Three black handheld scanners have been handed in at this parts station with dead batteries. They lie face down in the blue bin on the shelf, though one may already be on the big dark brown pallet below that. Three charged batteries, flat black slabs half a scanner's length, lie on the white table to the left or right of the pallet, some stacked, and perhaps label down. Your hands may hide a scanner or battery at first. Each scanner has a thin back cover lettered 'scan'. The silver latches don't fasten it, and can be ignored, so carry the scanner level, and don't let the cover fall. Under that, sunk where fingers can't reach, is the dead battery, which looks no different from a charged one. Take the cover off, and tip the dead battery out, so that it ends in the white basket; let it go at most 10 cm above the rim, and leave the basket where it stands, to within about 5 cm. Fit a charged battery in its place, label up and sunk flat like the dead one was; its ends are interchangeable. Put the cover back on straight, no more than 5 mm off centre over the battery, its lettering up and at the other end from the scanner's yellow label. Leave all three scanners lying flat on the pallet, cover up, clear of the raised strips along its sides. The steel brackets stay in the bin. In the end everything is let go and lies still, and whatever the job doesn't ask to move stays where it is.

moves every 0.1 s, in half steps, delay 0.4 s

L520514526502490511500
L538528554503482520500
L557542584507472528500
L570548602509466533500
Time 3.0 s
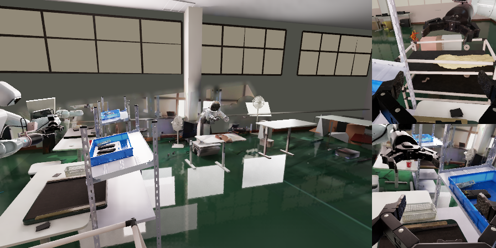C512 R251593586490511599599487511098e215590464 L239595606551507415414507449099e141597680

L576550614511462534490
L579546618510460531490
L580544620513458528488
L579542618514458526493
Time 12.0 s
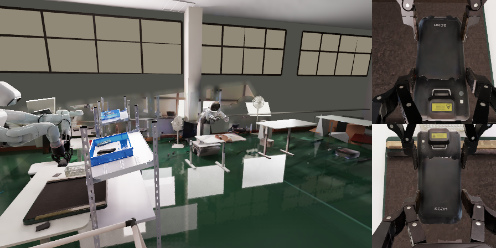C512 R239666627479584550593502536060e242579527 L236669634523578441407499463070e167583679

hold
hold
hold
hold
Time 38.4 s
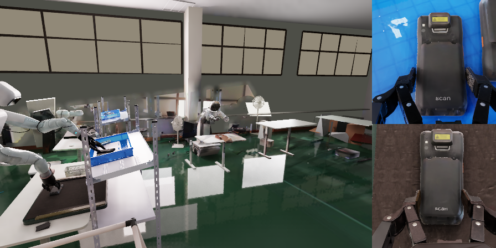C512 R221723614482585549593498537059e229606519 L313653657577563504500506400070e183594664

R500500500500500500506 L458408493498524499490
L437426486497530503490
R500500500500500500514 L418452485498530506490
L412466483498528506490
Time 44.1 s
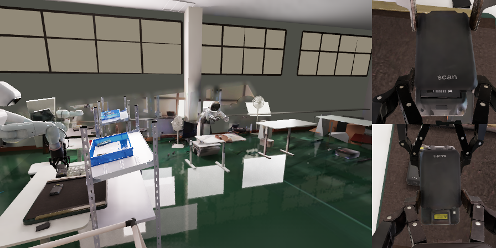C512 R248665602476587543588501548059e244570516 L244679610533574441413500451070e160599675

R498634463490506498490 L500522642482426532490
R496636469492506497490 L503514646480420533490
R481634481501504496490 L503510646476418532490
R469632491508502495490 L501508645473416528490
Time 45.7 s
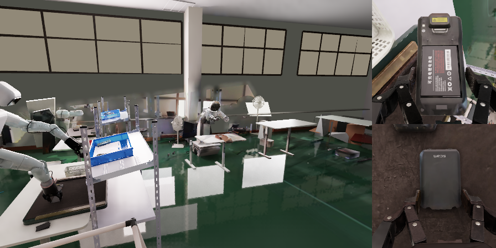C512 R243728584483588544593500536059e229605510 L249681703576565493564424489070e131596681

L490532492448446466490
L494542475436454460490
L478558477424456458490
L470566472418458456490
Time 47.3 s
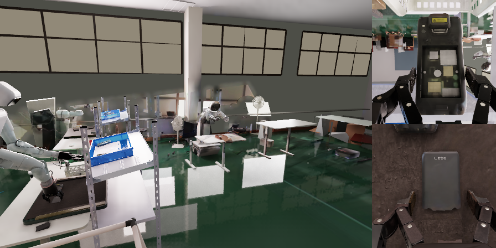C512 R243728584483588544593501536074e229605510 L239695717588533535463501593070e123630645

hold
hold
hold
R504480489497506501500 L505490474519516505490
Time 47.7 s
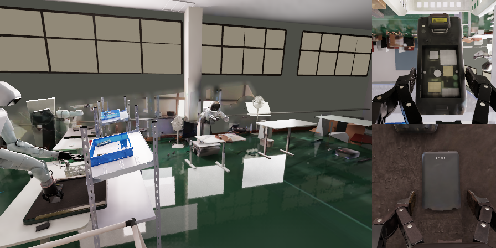C512 R243728584483588544593501536074e229605510 L239695716588533534464500593070e123630645

R507462479494512504500 L512482449538532512490
R519464441484530509500 L516480427554544515490
R523474406476550515500 L517476417566552517490
R530486375470558513492 L517486411572558519490
R535492362469562510492 L517496412578562520490
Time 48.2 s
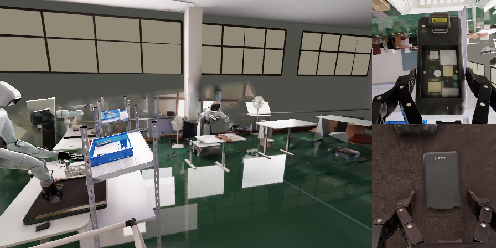C512 R243725583483588544595503532074e230603507 L240693712590532530472490595070e123629646

R535498355470564506495 L513512422581562518490
R534504353469566504500 L517516430584562515490
R532510358470562500500 L517524436584562513490
R529514366472558496500 L518526438584562509490
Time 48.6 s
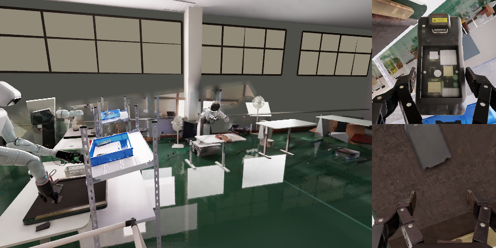C512 R248720563488594532598515492070e233593495 L244690694593535509513443581070e120627650

R521522389474548495500 L517528442583562506490
R519526411479538494500 L518530443582564504490
R507516456488518498500e494514500 L518530443581566499490
R497508486e494512498 L520530444580568497490
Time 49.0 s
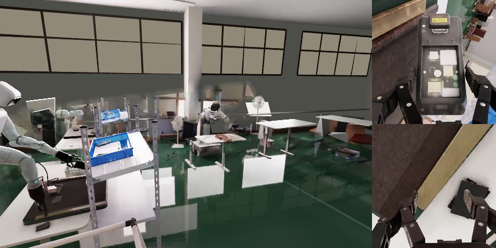C512 R254721537497599517584512448067e233587486 L246695679589545492545415529070e121624655

R499502504 L518532443576570495490
L520530444575572493490
L522530446571572492490
R495502502 L524530445570574489490
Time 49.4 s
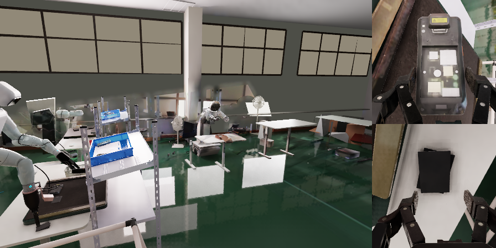C512 R258725518503600502566500425067e232587484 L247704666580556481543423453070e126622658

L524528458559566489490
L520526467550556492490
L516534485530532494490
L515540493514514497490
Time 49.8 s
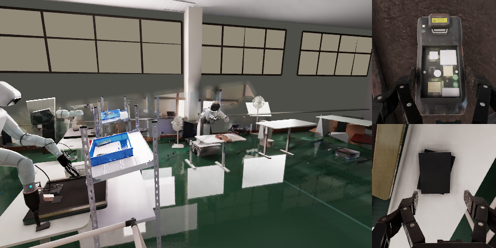C512 R258725519503600502566500425067e232588484 L248714652568568474494470405069e134622660

L509536499
L507522498
L508508501
L508502503
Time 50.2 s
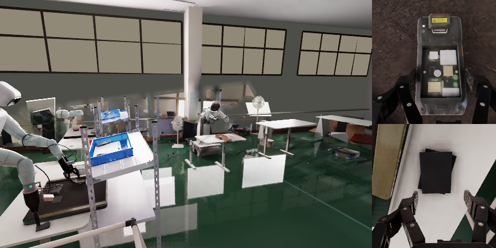C512 R258725519502600502567500425067e232588484 L250720646563573473461500408069e140622659

L505500504501500498516
L505500504501500498516
L505500504498498499513
hold
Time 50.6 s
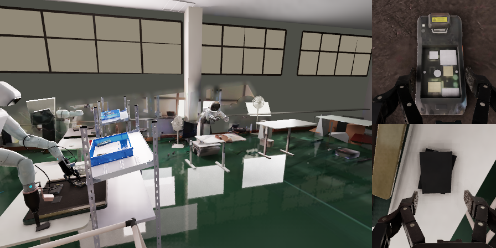C512 R258725519502600502567500425067e232588484 L250725645562574473459501409069e144623657

hold
hold
hold
hold
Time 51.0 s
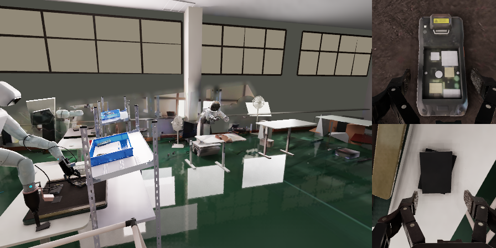C512 R258725519502600502567500425067e232588484 L251725646563573473460501409084e144624657

hold
hold
R502516507 L497484501
R502532511501498498500 L493466502
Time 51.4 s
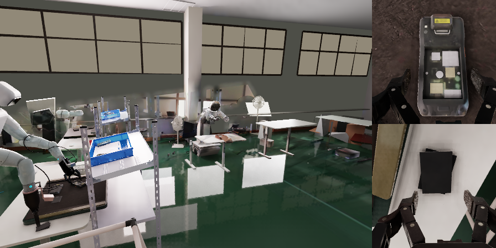C512 R258725519502600502567500425067e232588484 L251725646563573473460501408084e144624657

R502538513 L490454505505504508500
R502536507 L485452505508506518500
R503524503 L504442508516508531500
R501514503 L514440507523506542500
R503506503502500501495 L529436502525506537500
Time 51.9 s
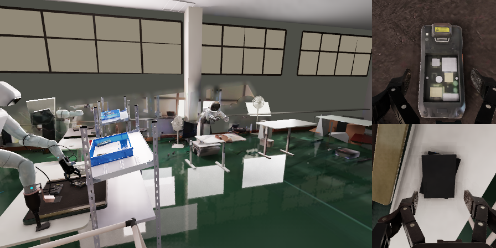C512 R258728520503600502567500426067e231590486 L252721645563572473461500408084e143623658

R501502503502500501495 L541434491521504529500
R502500501500502500489 L529460489512504515500
R502500501500500500491 L522478491504504501500
R502500501500500500479
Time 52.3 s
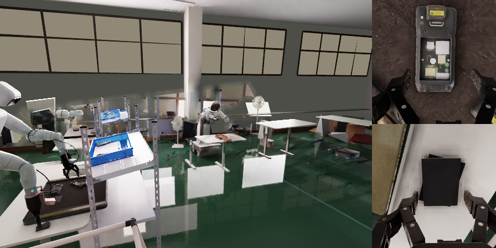C512 R258733521503600502567499426067e231594489 L245716646541589479461496408084e153614666

R503500499500500500483 L495504502
R503500499500500500488 L497502503
R501500498500500500488 L497502503
R500500500500500500488
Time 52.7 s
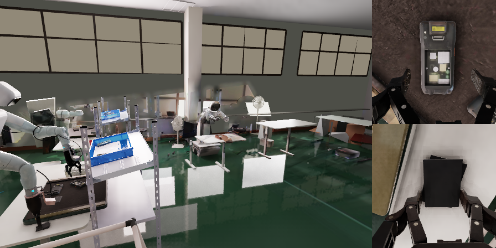C512 R258734521503600503567500426054e231594489 L251707645530594486459500409084e171607663

hold
hold
hold
hold
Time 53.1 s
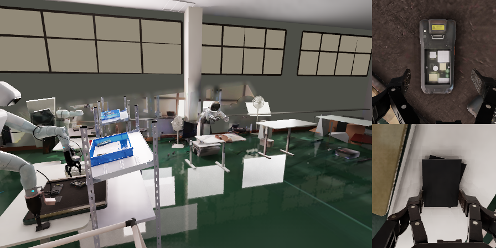C512 R258734521502600503567500426052e231594489 L251708645530595486459500409084e171607663

R500486500
R500472500
R500446500504502501490
R495426502508504503490
R481406519519510511490 L490486486483508494500
R466396537532514518490 L480470472467514486500
R455388548537518520490 L465452474454512479500
R448386551537518522490 L451442470449512475500
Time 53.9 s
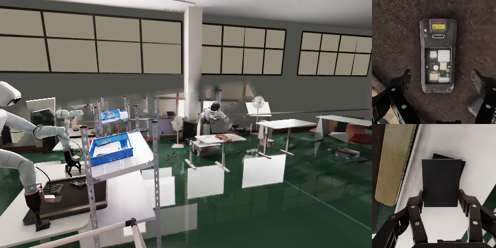C512 R257726522501600505567503426051e231589485 L251708645530595487459500409084e170607664

R445386557537516522490 L443430456447502477500
R445386559539514522490 L436422443445494480500
R442384560539512522490 L430416428445490487483
R443386558539514522490 L429416421446486496483
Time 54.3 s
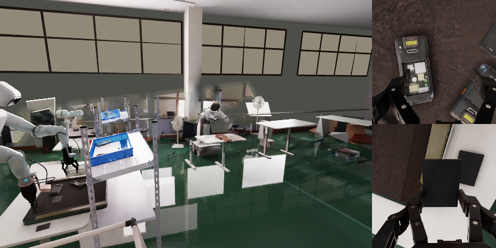C512 R249705530491596527559527424051e227579472 L247698635538582458445483418084e160607669

R443386558539512522490 L431412415447488506487
R442388556538512524490 L432408412443488516500
R443386558538510524490 L441400415441488521500
R444386556539508522490 L441400415439492527500
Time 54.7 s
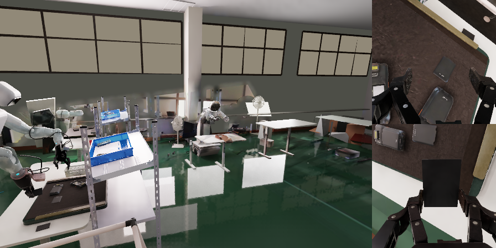C512 R238681543480582553546556431051e220575462 L237678621551553432444461427075e143610671

R444384556539508522490 L443398416437494533500
R444384556538508524490 L447396417435496534500
R445386552539504522490 L447400423436500536500
R447390547537502522490 L450404427435504538500e466506483
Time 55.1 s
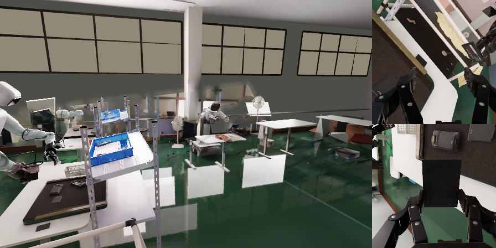C512 R226658555473560575530579447051e214574457 L226657604553527420457427447067e129614668

R455406537529502519490 L458418440441508528500e485512482
R462420529524500515490 L467438456449508524500
R480456514514500507490 L486468480472504513500
R492484504 L496488492490502503500
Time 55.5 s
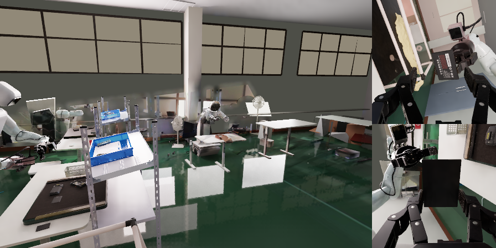C512 R214635567468533589515594471051e209575454 L216634588551501414481403487067e120616665

hold
hold
hold
hold
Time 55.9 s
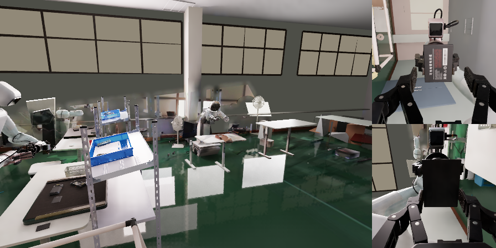C512 R208623571467517593507598484051e207576453 L210624580548484414494401516067e119618661

hold
hold
hold
hold
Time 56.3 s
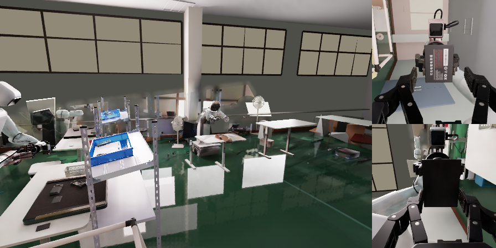C512 R208623571467517593506599484051e207576453 L210624580548483414495401516067e119618661

L507498488502498501500
L514496473
L515494463502496501500
L519492460
L513492464
L509494474
L505498485
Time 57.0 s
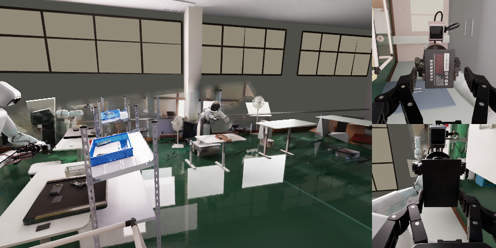C512 R208622571466517593506599484051e207576453 L212623578549484414495401516067e119619661

L503500492
L499502496502500501494
L499502497502500501494
L498502499502500501473
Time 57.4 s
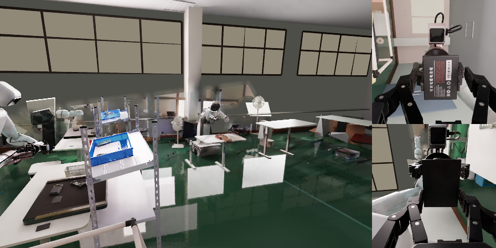C512 R208622571466517593506599484051e207576453 L216622572550484415495401515067e118620659

L498504499502500501476
L498502499500500500484
L498502499500500500488
L498502499500500500488
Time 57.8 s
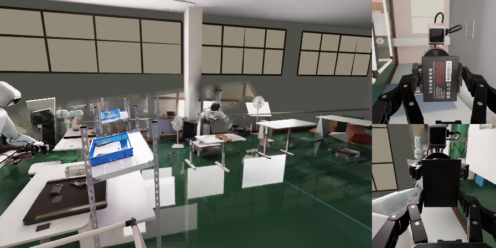C512 R208622571466517593506599484051e207576453 L216621571550484415495401515063e118620659

L498502499500500500488
R502500501500500500507
hold
hold
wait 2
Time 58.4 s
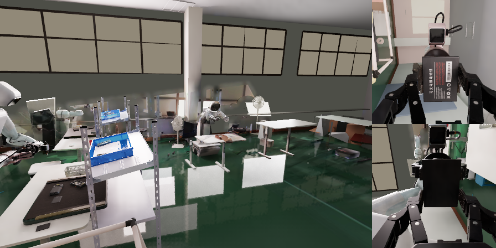C512 R208622571466517593506599484051e207576453 L216622571550485415495401515052e117620659

R503500499500500500514
R503500499500502500510
R505498485500504500513
R508498471498506499507 L502496501
R514496460498510499505 L504502506502500501490
